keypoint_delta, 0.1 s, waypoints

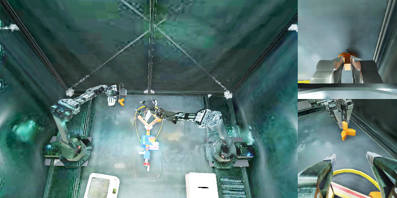R -42 1151 508, -82 34 45, 48 -1 88, 49. L -195 1195 577, 37 93 2, 2 -2 100, 11. Camera 1231, 2 90 44, 100 -2 0

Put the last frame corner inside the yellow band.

R499500501498499495503499503 L503499502499500488499500510
